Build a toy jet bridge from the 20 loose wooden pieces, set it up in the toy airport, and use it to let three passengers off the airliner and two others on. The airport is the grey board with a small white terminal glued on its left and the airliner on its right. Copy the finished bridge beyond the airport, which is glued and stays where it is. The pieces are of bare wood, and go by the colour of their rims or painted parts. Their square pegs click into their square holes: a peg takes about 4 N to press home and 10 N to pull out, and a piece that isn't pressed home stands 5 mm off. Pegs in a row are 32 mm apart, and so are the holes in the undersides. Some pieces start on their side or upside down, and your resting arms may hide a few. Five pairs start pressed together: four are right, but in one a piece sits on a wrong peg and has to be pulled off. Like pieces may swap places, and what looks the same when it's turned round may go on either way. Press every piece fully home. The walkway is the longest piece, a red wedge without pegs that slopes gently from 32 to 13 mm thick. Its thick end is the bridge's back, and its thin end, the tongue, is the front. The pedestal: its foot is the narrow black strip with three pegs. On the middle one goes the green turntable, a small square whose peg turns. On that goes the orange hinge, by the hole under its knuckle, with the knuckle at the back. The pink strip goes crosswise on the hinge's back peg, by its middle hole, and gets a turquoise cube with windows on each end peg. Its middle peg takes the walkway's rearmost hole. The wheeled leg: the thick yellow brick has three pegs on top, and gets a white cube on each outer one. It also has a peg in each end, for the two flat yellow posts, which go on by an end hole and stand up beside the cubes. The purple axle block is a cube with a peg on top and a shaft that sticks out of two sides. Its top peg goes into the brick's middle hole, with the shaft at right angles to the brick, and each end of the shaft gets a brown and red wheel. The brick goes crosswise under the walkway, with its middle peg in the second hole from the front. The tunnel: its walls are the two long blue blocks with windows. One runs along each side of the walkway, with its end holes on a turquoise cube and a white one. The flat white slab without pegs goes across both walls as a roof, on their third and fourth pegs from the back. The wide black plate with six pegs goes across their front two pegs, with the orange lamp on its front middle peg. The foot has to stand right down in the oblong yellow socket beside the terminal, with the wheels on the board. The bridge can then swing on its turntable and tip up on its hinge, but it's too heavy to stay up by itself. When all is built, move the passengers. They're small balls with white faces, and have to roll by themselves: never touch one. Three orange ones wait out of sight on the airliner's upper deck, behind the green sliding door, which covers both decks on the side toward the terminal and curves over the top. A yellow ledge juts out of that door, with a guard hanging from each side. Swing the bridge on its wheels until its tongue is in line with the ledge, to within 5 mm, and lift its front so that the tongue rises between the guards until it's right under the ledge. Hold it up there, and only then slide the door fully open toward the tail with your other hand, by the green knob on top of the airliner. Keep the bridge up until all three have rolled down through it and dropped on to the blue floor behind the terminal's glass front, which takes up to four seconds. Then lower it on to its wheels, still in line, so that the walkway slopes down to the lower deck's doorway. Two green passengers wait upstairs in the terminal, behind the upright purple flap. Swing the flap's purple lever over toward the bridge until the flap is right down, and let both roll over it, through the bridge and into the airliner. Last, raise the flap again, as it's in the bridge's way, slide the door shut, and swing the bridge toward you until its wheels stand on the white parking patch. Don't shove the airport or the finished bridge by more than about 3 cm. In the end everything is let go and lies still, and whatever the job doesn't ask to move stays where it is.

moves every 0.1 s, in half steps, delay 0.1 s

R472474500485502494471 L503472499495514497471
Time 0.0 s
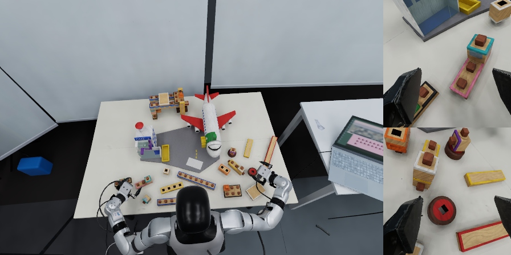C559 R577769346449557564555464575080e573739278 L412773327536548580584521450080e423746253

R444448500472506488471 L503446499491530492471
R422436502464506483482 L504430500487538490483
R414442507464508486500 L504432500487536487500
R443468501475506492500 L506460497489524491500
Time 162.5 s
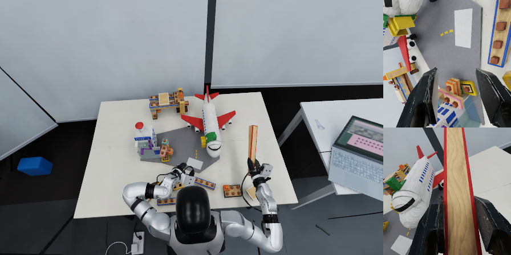C559 R564740349483511598590541511032e572736258 L479752341529573562471569433042e426720302

R418472498502456504490e509494524 L501492505
R415474498501456503490 L504492505
R414476500499454502490 L502494504
R414480500499454502490 L502496501
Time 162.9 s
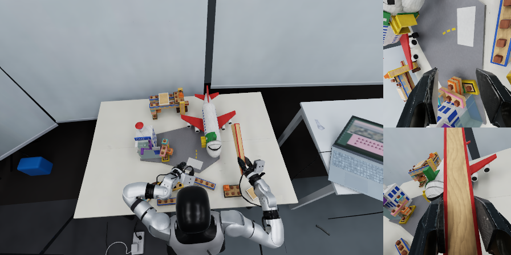C559 R549736350457510590583542536032e574734262 L479752342529571564472570435042e426720301

R447490499498472503490
R449492500496474502490
R439490501496470502490
R448488502498474503490e501502538
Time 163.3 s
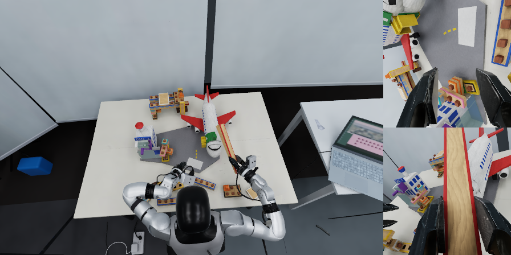C559 R537734350439510579574543552032e576732269 L479752342529571564472571435042e426720302

R449496500497474505490e497510540
R439498501496470507490
R449502500497474501490
R446508501495474501490
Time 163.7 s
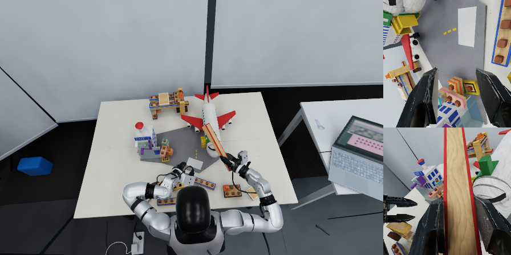C559 R526732351425509566562544564032e576732277 L479752342529571564472571435042e426720302

R437508500495472504490
R439504501497474505490e484516551
R442520500493476508490e478532545
R436530502492478509490
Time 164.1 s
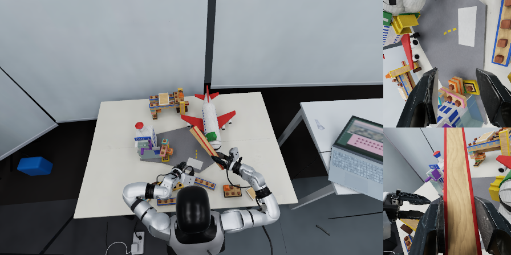C559 R515733351416508553550547573032e574733286 L479752342529571564472571435042e426720302

R430530500495476509490
R436544499494484510490
R443554499495492513490
R444558500495498516490
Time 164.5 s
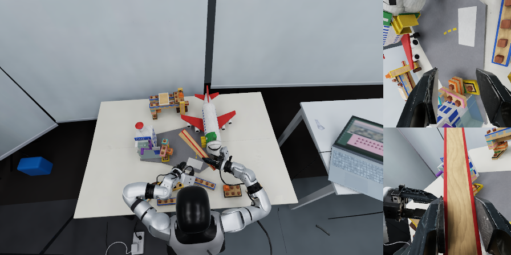C559 R503739351409505542538553576032e568741292 L479752342529571564472571435042e426720302

R450558498495500513490
R460558497492500509490
R468552495493500508490 Le500512500
R474542496495502509490 Le500512500
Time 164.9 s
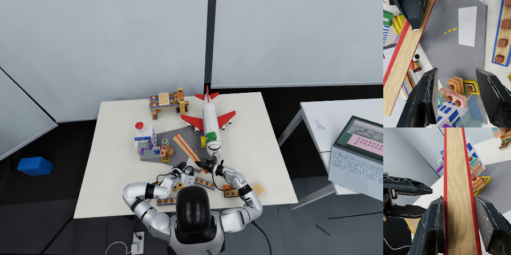C559 R495751350409502541534559573032e562749292 L479751342529571565472571435042e426720301

R483524497499500506490
R485516498496494500490
R484512495491490495490
R482512492489488496490
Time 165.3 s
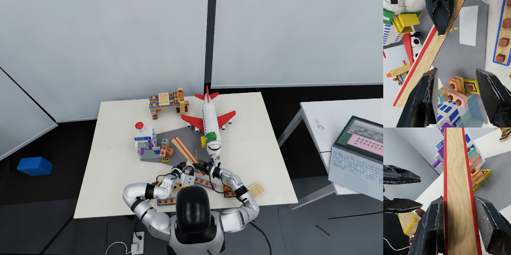C559 R492757350409503540533562571032e559752292 L479751342529570565472571436042e426721301

R486510492490490497490
R489506496492492498490
R490500494489484491490
R489496491484476484490
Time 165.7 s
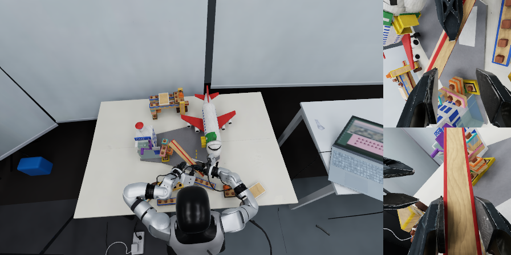C559 R489760349407510534532565569032e558750296 L479751342529571565472571435042e426721301

R491494488480470479490
R493494484478470478490
R496496484477470477490
R496494484477470477490
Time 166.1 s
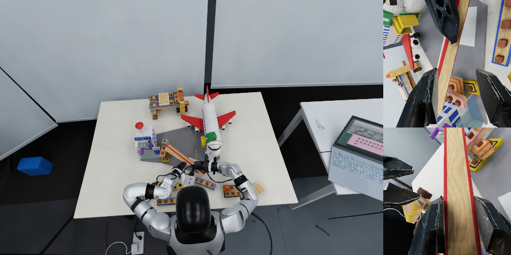C559 R489760348405527518531567568032e558744304 L479751342529571565472571435042e426721301

R498496487482480487490
R501496491490492497490
R500494496
R496486500
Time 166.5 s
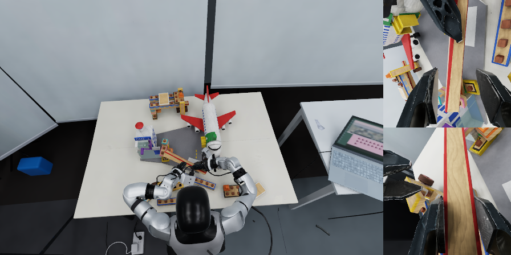C559 R489761346407537505532570564032e556738310 L479751342529571565472571435042e426721301

R496484500
R495482501501498505490
R495484501
R496488502
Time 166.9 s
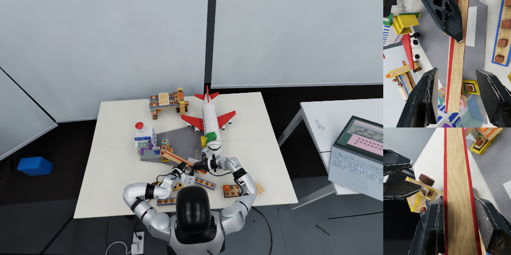C559 R489760346407537505531570564032e556739309 L479751342529571565472571435042e426721301

R499494502
R499496502
hold
hold
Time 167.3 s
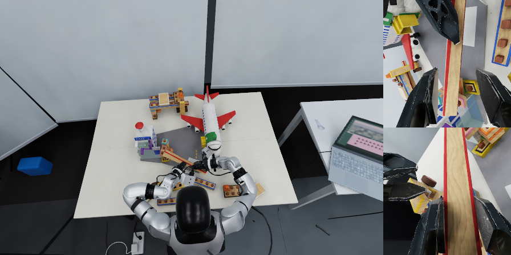C559 R488759346407535505530570565032e556738310 L479751342529571565472571435042e426721302

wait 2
L504512514
L507522523
L507524527
L505522524
L505518519
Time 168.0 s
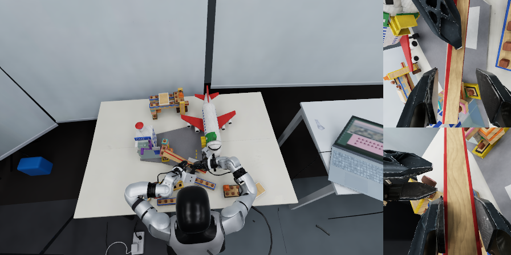C559 R488759346407535505530570565032e556738310 L481754345529571564472571435042e427723302

L505516515
L505514512
L503512511
L505512512
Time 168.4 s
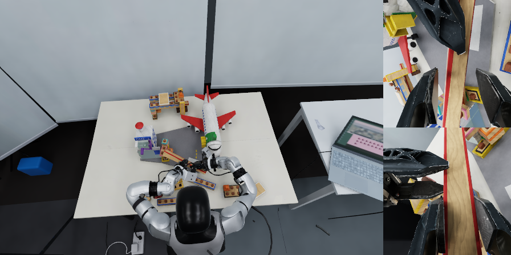C559 R488759346407535505530570565032e556738310 L482757348529571565472571435042e429725303

L505512512
L504510509
L501506505
L502502501
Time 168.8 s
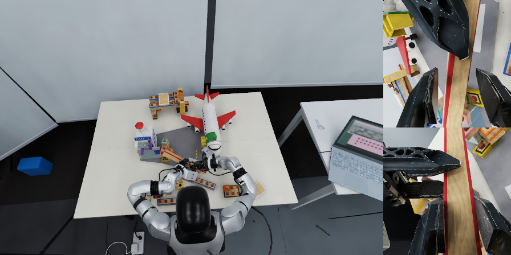C559 R488759346407535505530570565032e556738310 L482759350529571565472571435042e429726304

hold
hold
L501498498500500500467
L501498498500500500467
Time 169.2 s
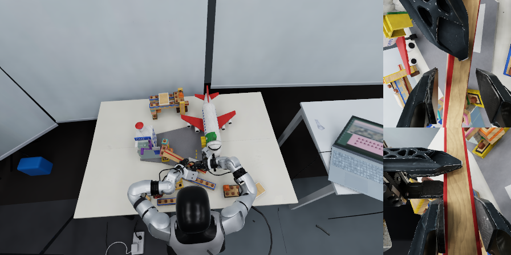C559 R488759346407535505530570565032e556738310 L482759350529571564472571435036e430726304

L501498498500502500479
L501498498500502500487
L501498498500502500488
L500500500500500500487
